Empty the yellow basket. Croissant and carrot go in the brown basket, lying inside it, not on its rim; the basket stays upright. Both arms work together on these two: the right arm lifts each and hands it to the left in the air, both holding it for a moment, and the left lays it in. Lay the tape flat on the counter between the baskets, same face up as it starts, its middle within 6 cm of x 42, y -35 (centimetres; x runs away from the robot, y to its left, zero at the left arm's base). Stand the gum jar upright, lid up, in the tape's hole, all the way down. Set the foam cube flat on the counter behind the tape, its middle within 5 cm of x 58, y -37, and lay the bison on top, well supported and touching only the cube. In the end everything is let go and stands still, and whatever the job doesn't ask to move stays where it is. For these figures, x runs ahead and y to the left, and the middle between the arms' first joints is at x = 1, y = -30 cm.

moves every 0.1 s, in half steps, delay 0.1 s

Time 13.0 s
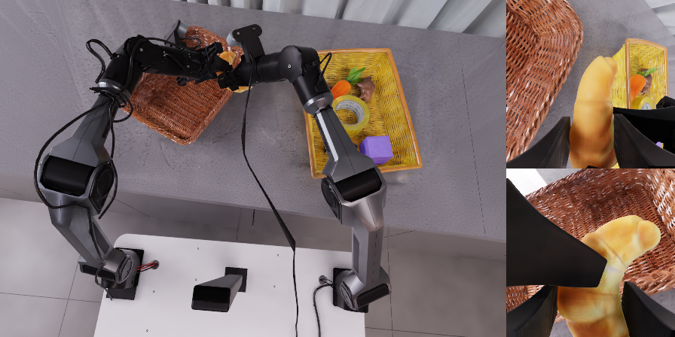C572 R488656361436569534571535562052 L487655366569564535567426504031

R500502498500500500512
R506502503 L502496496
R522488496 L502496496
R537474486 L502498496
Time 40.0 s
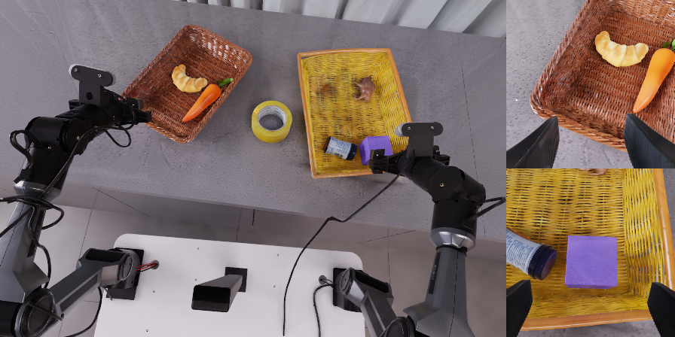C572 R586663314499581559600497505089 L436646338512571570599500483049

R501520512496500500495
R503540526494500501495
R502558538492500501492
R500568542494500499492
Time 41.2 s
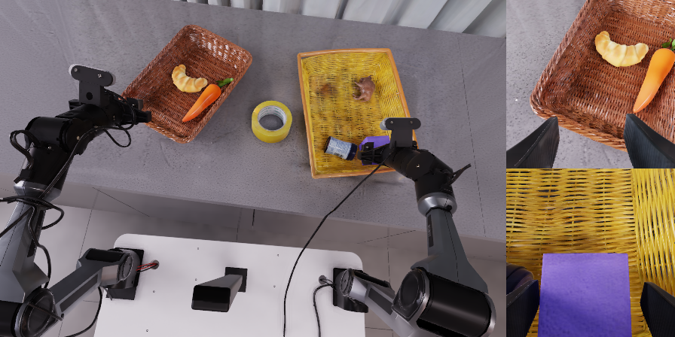C572 R587681325499583555600500502076 L436646338512571570599500483049

R494496499502496498492
R494494499502496496492
R496494498500496496492
R498494498500496498492
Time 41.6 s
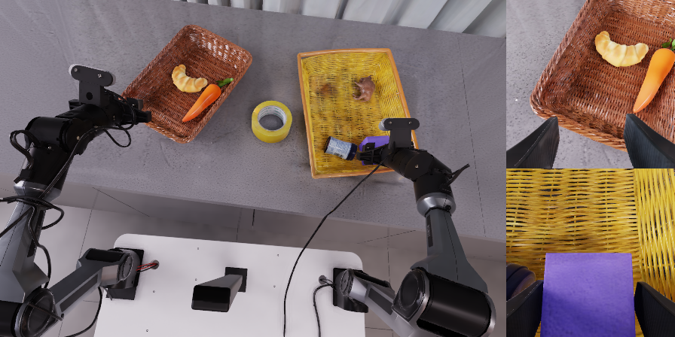C572 R586682325499583555600499503065 L436646338512571570599500483049

R500494498502498498492
R502494498500498498492
R502496498500500500492
R500500498500500500492
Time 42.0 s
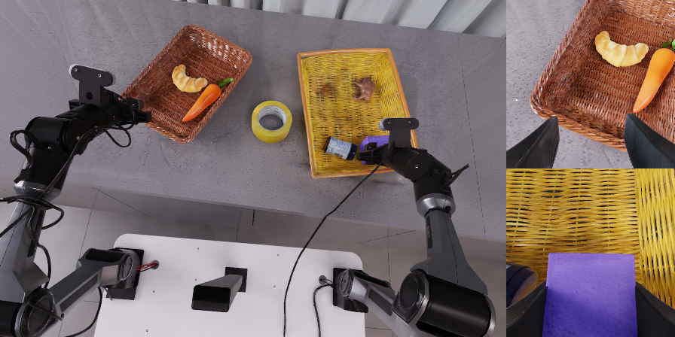C572 R586681325499583556600498503054 L436646338512571570599500483049

R500500498500500500492
R500500498500500500492
R500502498498500500492
R500502500498500500495
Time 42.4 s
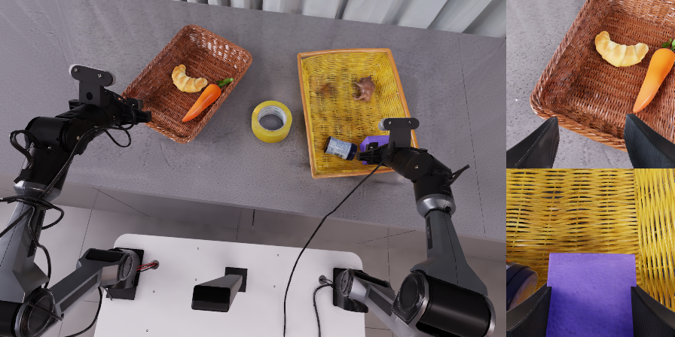C572 R586681325499583556600498504050 L436646338512571570599500483049

R500502500498500500506
hold
hold
hold
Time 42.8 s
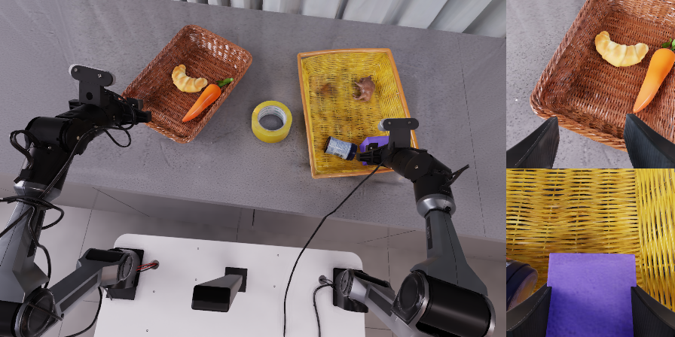C572 R586681325499583555600498504050 L436646338512571570599500483049

hold
R500478500
R500458498
R499426494
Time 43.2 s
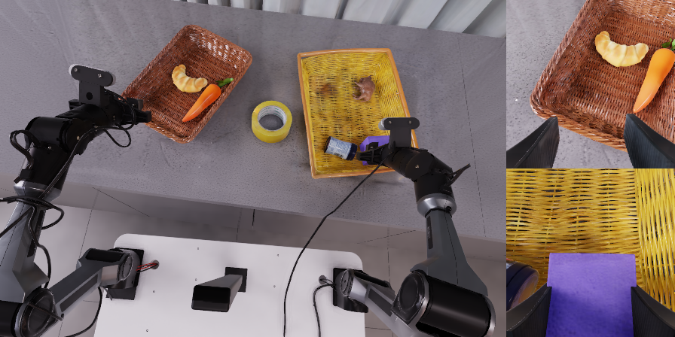C572 R586680325499584555600499503050 L436646338512571570599500483049

R499402490
R495392507504496500500
R488394523504494500500
R470408565506486497500
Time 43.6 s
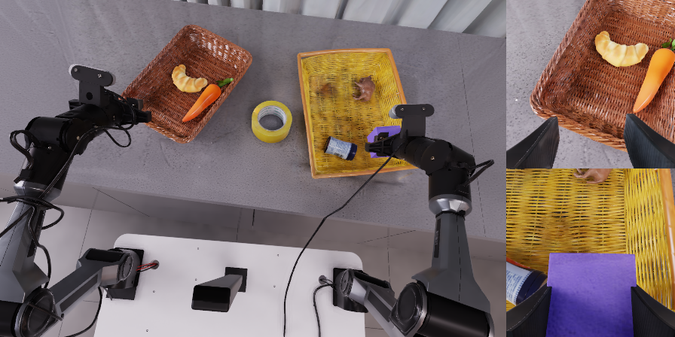C572 R586664325499583556600498505050 L436646338512571570599500483049

R454426601508480497500
R434448623508476497500
R423460630510476497500
R408468628512476497500
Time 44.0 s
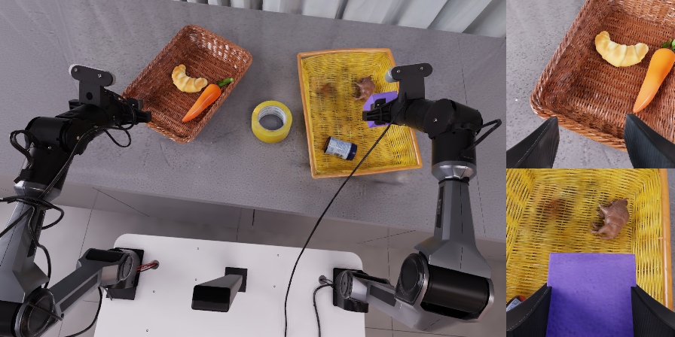C572 R579653342494581558599496516050 L436646338512571570599500483049

R400470623514476499500
R389474614514476499500
R382474606516476498500
R373476593518476500500
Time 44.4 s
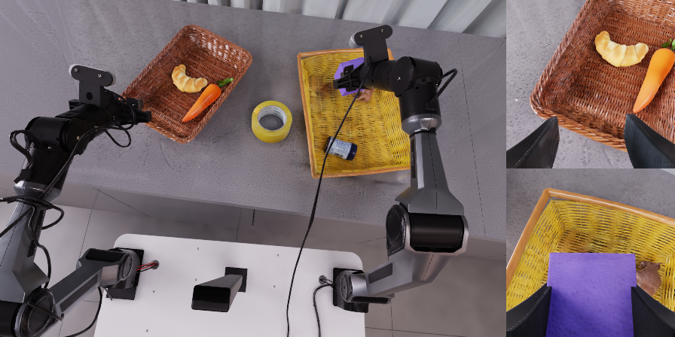C572 R562652363486579560595494530050 L436646338512571570599500483049

R368476584518478500500
R360478570518478502500
R353476561520478502500
R366476544520480502500
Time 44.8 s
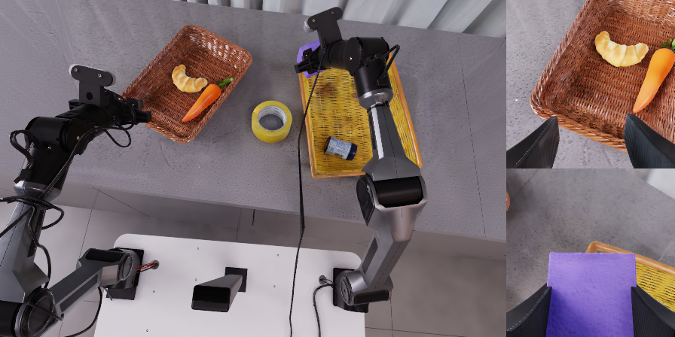C572 R539657378478577560590493542050 L436646338512571570599500483049

R378472530521482504500
R413462517519488504500
R443452510519492504500
R472442503517496504500
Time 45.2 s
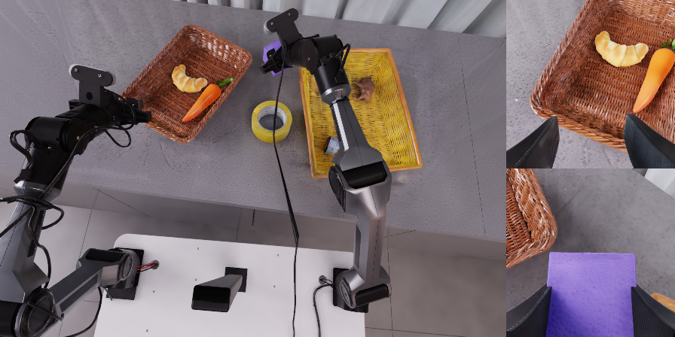C572 R519663384471575559585492552050 L436646338512571570599500483049

R492436501517500504500
R502432500517500504500
R502432500517500504500
R502432498516500502500
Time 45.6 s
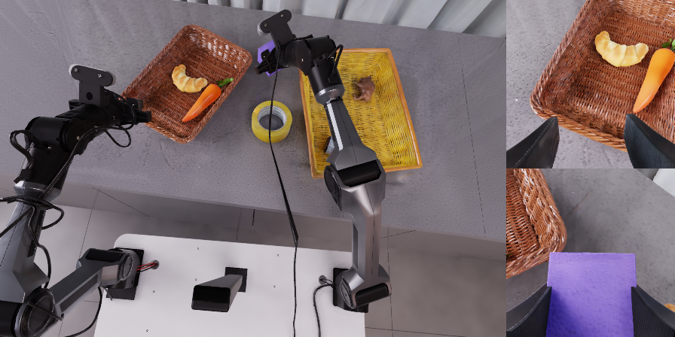C572 R517664384471575559585492553050 L436646338512571570599500483049

R502432498516500502500
R502438498514500503500
R502450500512500503500
R500470502508500501500
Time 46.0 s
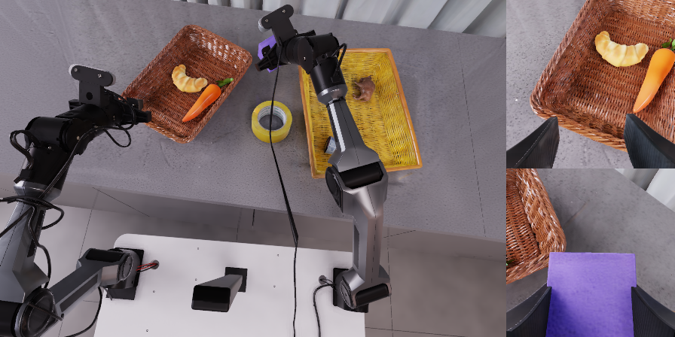C572 R517658384470572562585490552050 L436646338512571570599500483049

R498490502
hold
R500504502
R500504502
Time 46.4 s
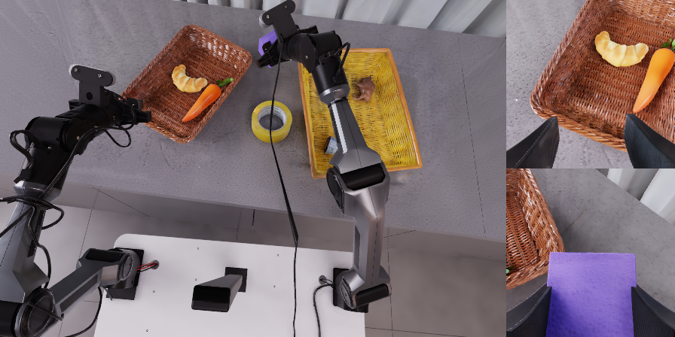C572 R517655384470570564585489552050 L436646338512571570599500483049

R500504502
R500506500
R500504500
R500506500
R500504500
R500504500
R500504500
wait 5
R500524500494500499500
R500544500490500497500
R500572502485500495500
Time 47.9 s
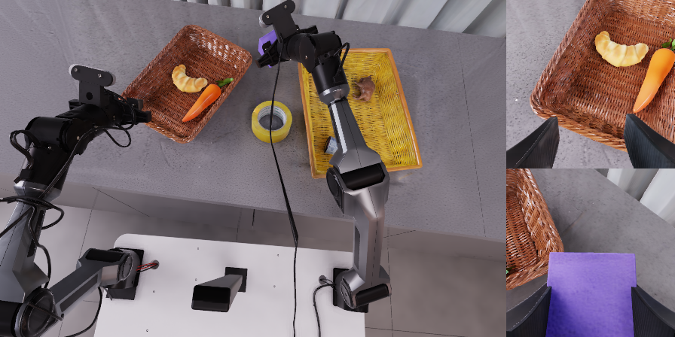C572 R517656384470571564585489552050 L436646338512571570599500483049

R500592500481502492500
R500598502479502492500
R500598502479502492500
R498582500483500494500
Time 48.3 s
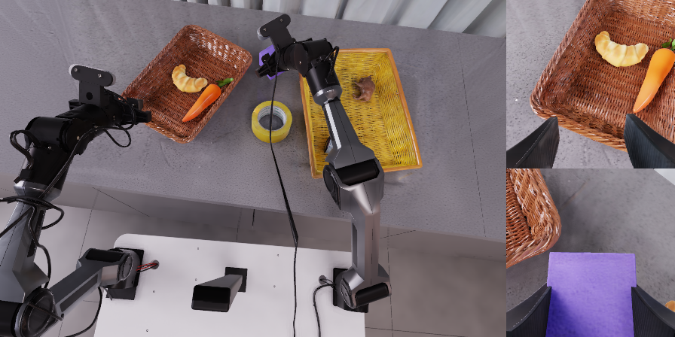C572 R518670385473578557585491552050 L436646338512571570599500483049

R498568496485500495500
R497546494492500497500
R499534494
R498518496
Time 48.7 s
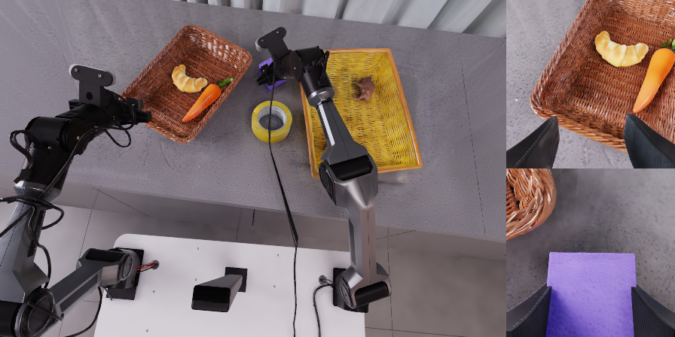C572 R518682384476582552585492553050 L436646338512571570599500483049

R498504496
R499500494498500500525
R499500494498500500525
R499500494498500500514
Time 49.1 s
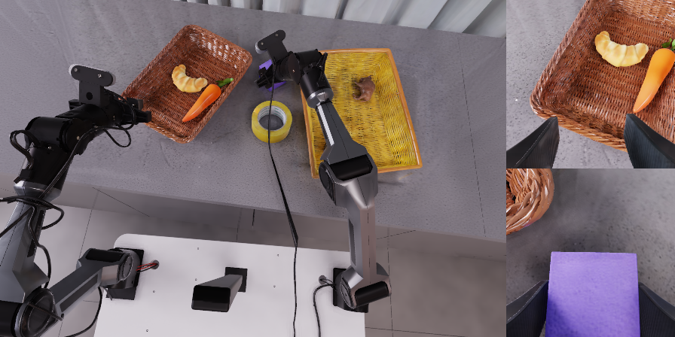C572 R518683385476582552585492552067 L436646338512571570599500483049

R499498494
R500496496
R498494496
R498492498
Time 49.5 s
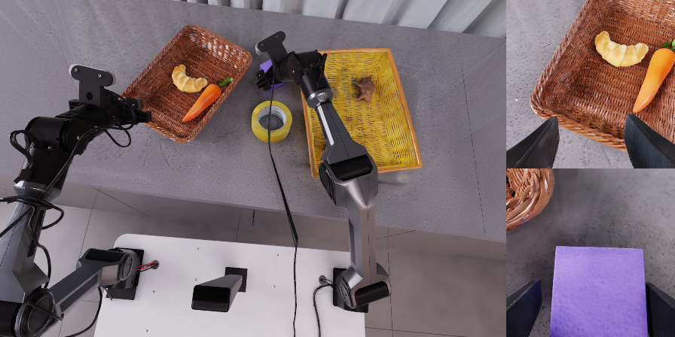C572 R518684384476582551585492553074 L436646338512571570599500483049

R498496498
hold
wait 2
R503480492
R508460483
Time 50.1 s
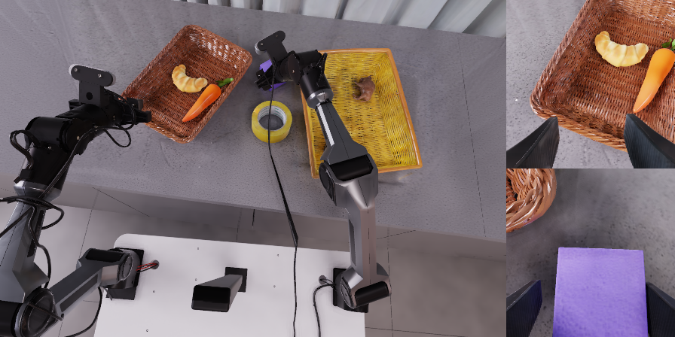C572 R518683384476582551585492553074 L436646338512571570599500483049

R519432472498498498500
R530416463
R566424453497490490500
R599436450496484484500
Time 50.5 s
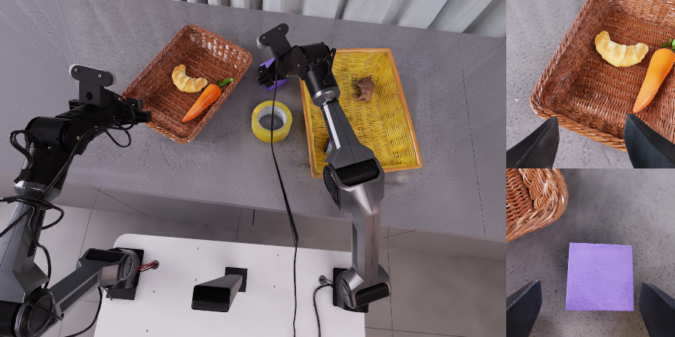C572 R520672379475583551584491554074 L436646338512571570599500483049

R633464440496476480500
R646492429492472479500
R640510411490466479500
R631516400490464481500
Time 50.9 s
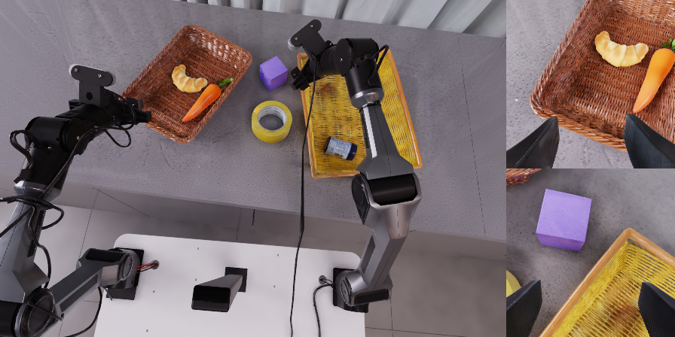C572 R541662369478585548575483564074 L436646338512571570599500483049

R615522388492464483506
R604528377493462487506
R587536367493462491500
R575542364495462492500
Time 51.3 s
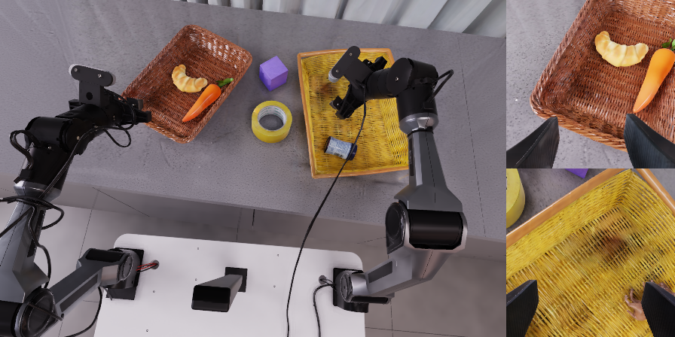C572 R562660350478587544559476577079 L436646338512571570599500483049

R553550370496466496500
R538554380496468498500
R517550414494476503500
R506546443493482507500
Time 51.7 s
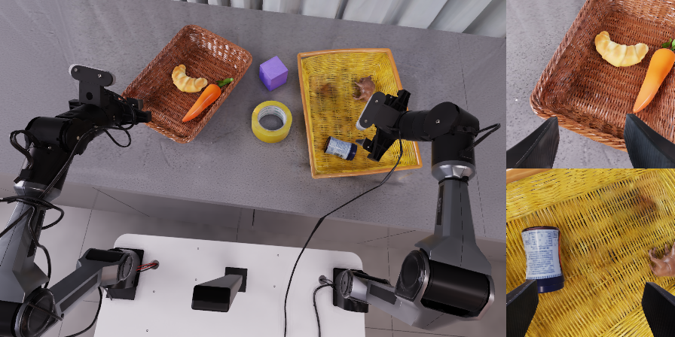C572 R573662328476587543542469585079 L436646338512571570599500483049

R495540472489490511500
R491538489487494513500
R490538497485498514500
R488538497485498514500
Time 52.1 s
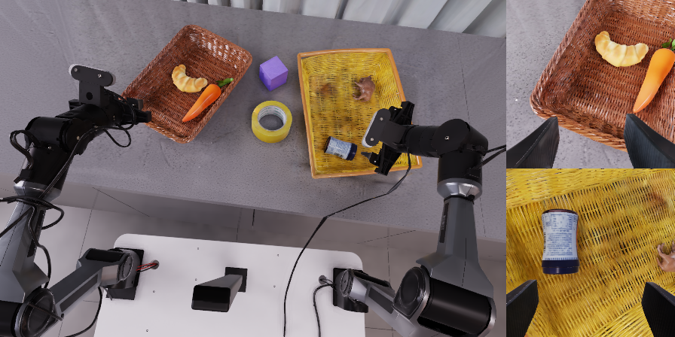C572 R574662323476587544536466587079 L436646338512571570599500483049

R488538497485498514500
R488538497485500514500
R490534499485500512500
R492526497489500509500
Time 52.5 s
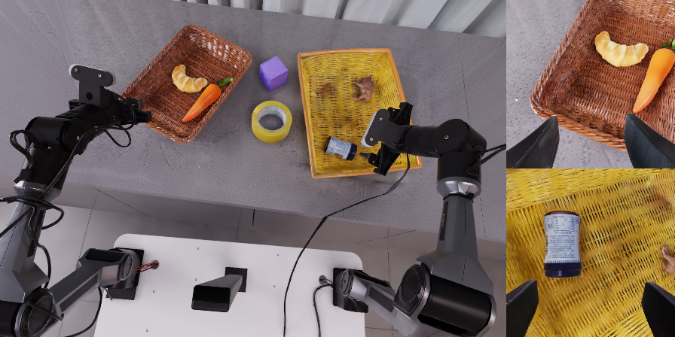C572 R574664323473587542537469587079 L436646338512571570599500483049

R496514496492500505500
R496506496
R498502496
hold
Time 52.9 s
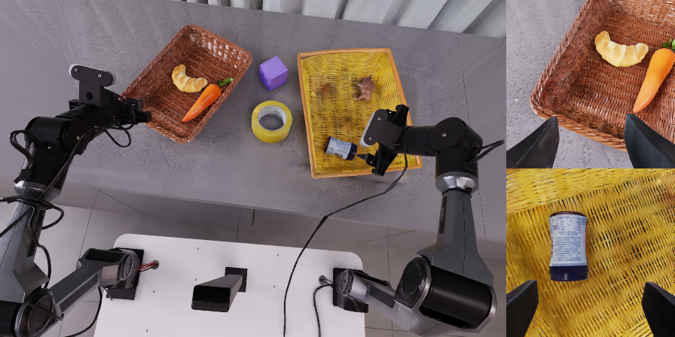C572 R573666322471588539538473589079 L436646338512571570599500483049

hold
hold
hold
R496516500494500501496
R492534501486500501500
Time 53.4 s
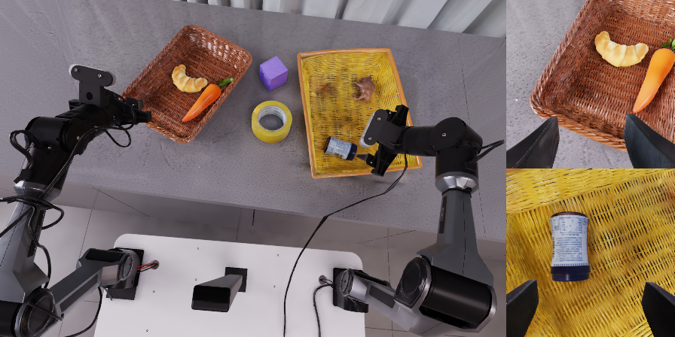C572 R573667322471588538538474589079 L436646338512571570599500483049

R488558501476500502492
R484572502468500501494
R482574500466498499500
R484566502468498499500
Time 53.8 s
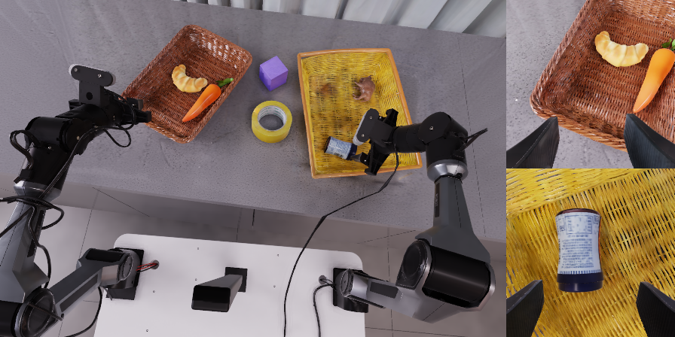C572 R571676323469591527540487591071 L436646338512571570599500483049

R486550503478498498500
R488538501484496498500
R492526501489496495500
R494518501493496495500
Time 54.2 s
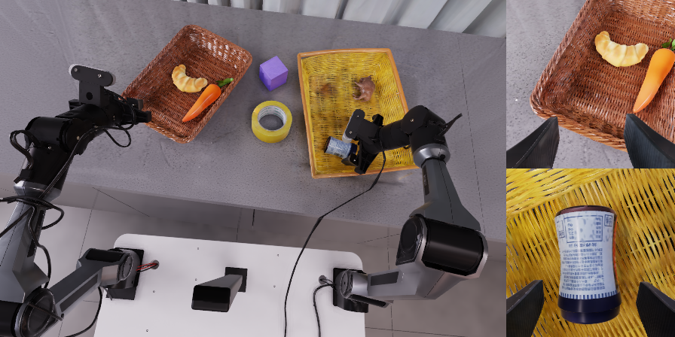C572 R568686323468594514541501591071 L436646338512571570599500483049

R498508500497496494500
R502502500502496496500
R504498500502496496460
R504498500502494496460
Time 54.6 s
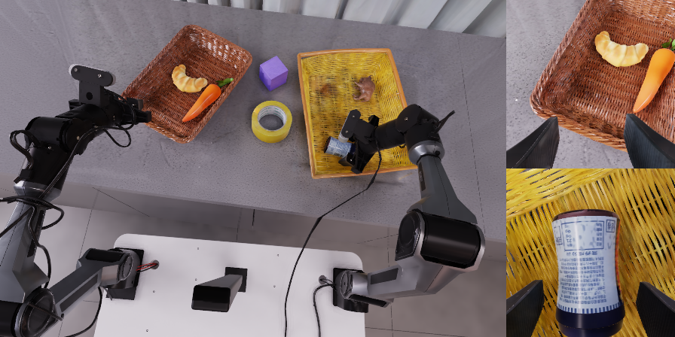C572 R567687323468594512541503591063 L436646338512571570599500483049

R504498498502494496460
R504498498502496496460
R504498498502496496460
R504498498502496496460
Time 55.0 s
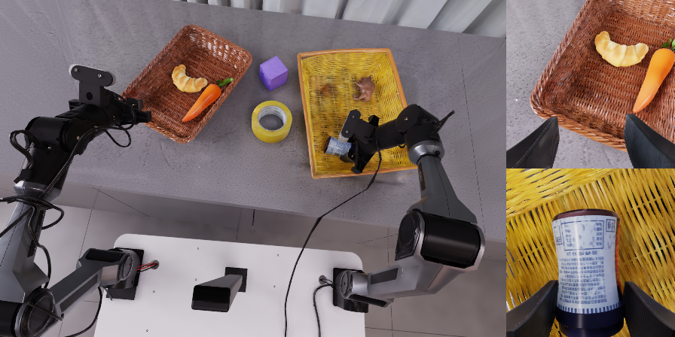C572 R567687324468594512541502591048 L436646338512571570599500483049

R504498498
R504498498
hold
hold
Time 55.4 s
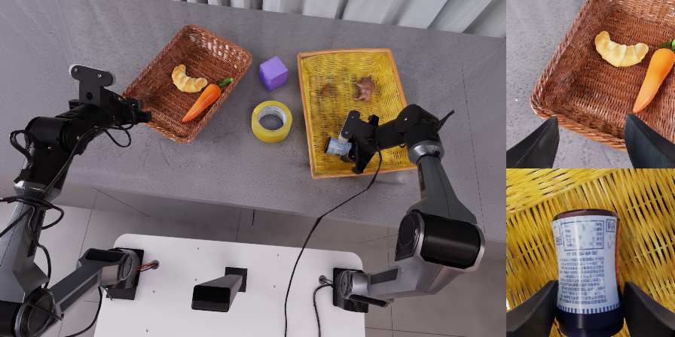C572 R568687323469594512539501592048 L436646338512571570599500483049

hold
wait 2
R500476500508500501490
R500452500518500500490
R502416502530500501490
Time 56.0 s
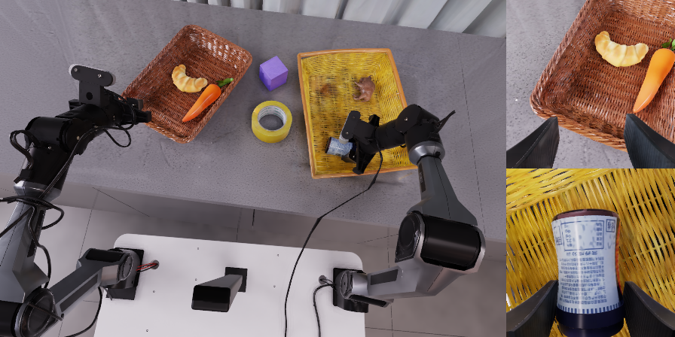C572 R568686323470594513538499592048 L436646338512571570599500483049

R502392502540500502490
R498392504541490486490
R492404503535478468490
R491428509525466447490
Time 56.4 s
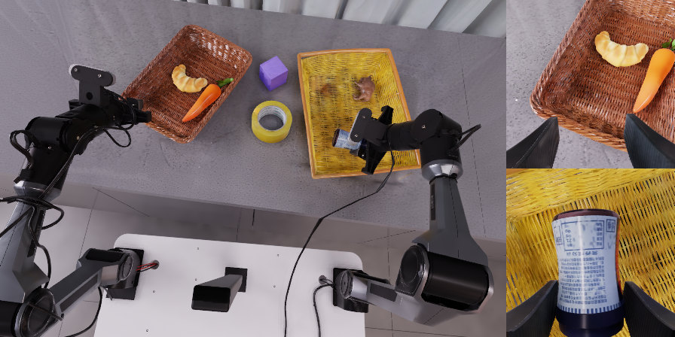C572 R569671323474592530533479592048 L436646338512571570599500483049

R494442519519460434490
R493444533521462426490
R494438543524464423490
R486434556530464423490
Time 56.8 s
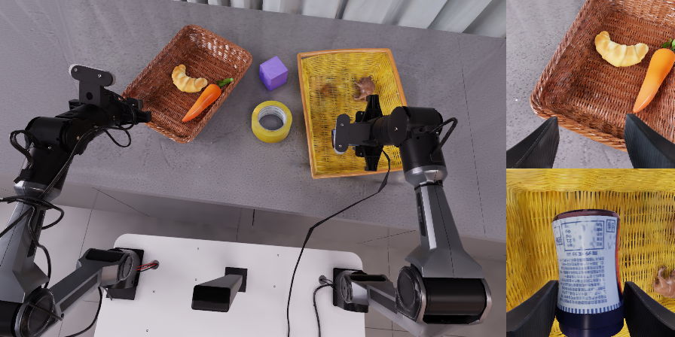C572 R566662324499594535498465594048 L436646338512571570599500483049

R481432566532462422490
R462440576532460420490
R446448584532458420490
R424456586532454420490
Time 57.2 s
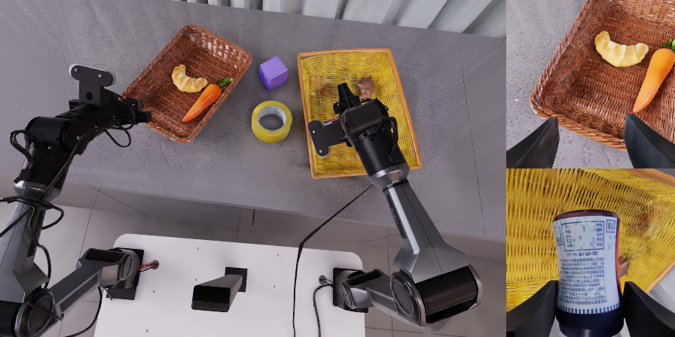C572 R560655331526583549460463584048 L436646338512571570599500483049

R408458588532450420490
R384464582534446422490
R365466576536444424490
R359470561537444430490
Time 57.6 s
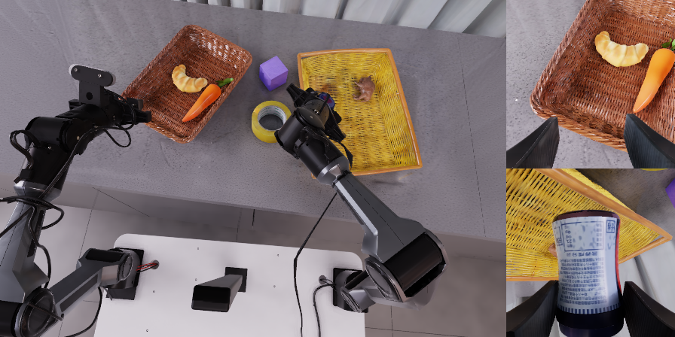C572 R544655341538565566426479564048 L436646338512571570599500483049

R360468548538448438490
R395462535534460454490
R428458525529472465490
R466452522524484477490
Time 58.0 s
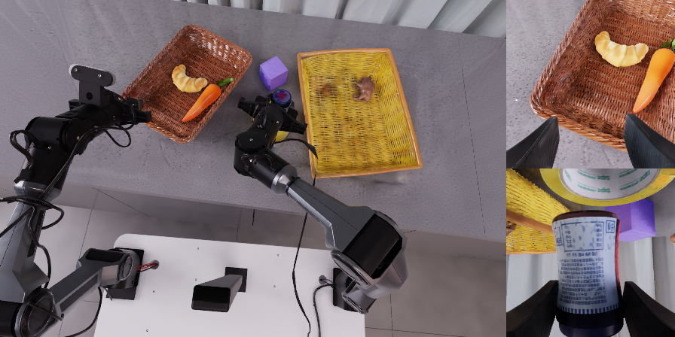C572 R522658346532548581408496539048 L436646338512571570599500483049

R490448521523492486490
R498446518521494490490
R500446518519496490490
R502448518519496490490
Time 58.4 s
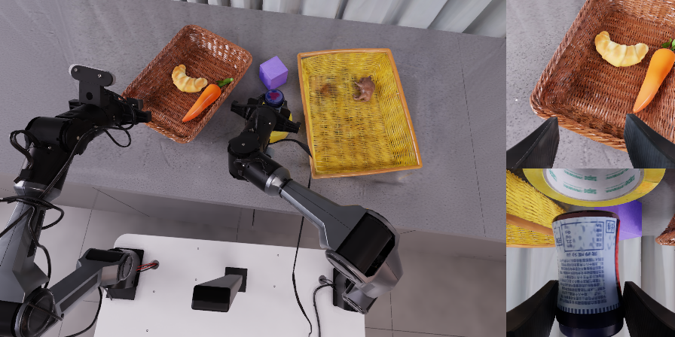C572 R519659347531546583406499535048 L436646338512571570599500483049

R502448518519496490490
R503454514517496490490
R503462512513498493490
R503472508510498495490
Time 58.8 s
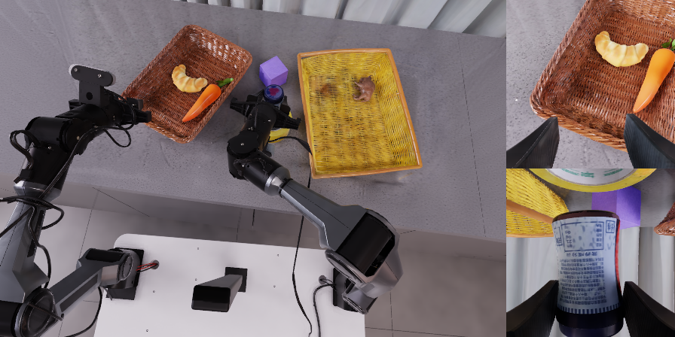C572 R519655348531541586406500534048 L436646338512571570599500483049

R502480504506500497490
R504490500
R504494498
R504496498
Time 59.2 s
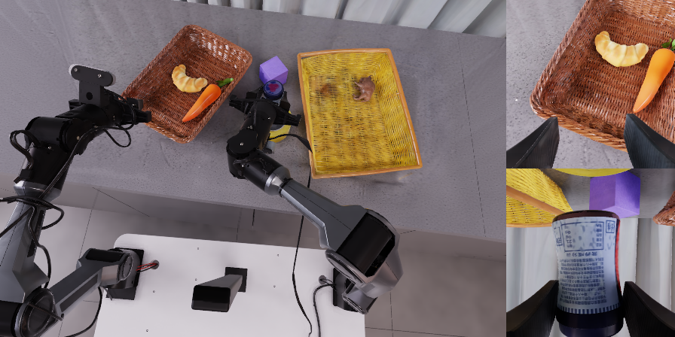C572 R519653349530538587405500533048 L436646338512571570599500483049

R504498498
hold
hold
hold
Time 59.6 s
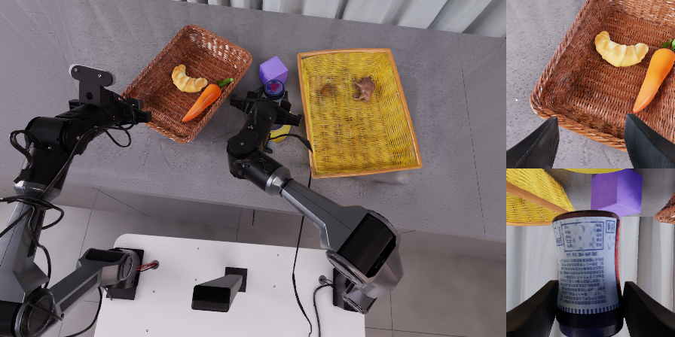C572 R519652349531538587406500533048 L436646338512571570599500483049

hold
R500524500
R498546502
R498572502
R494594503
R490598503496498500490
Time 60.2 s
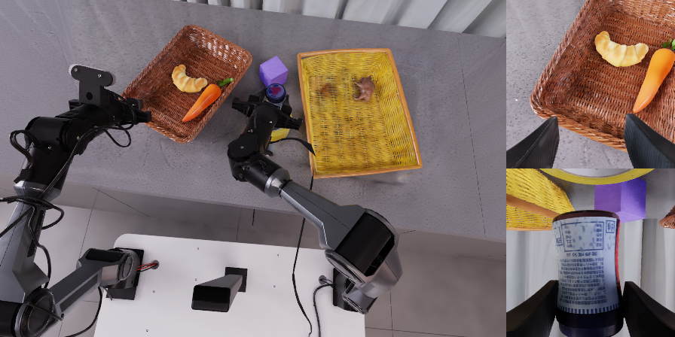C572 R520657349532537587406499535048 L436646338512571570599500483049

R490592503
R494580501
R498574500
R502562500
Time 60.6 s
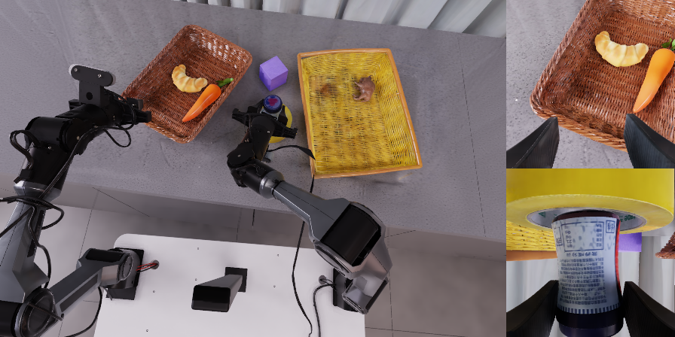C572 R519670349531537587406499534048 L436646338512571570599500483049

R504550498
R506534497
R506524495
R508518495496502496514
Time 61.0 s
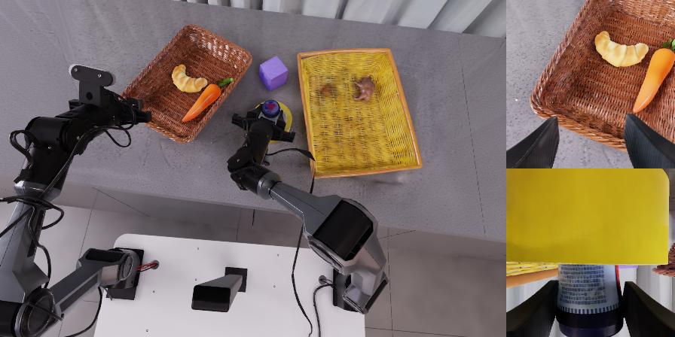C572 R519675350530537588406498533048 L436646338512571570599500483049

R510516495496502496513
R510516495496504496511
R510516495
R508516495
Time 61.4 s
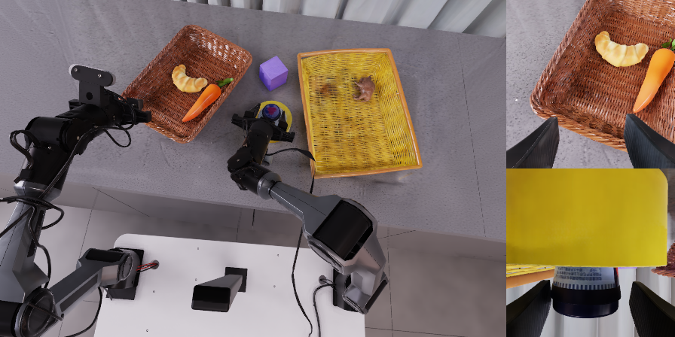C572 R518675350530537588405498533060 L436646338512571570599500483049

R508514495
R508510495
R508506497
R506502497
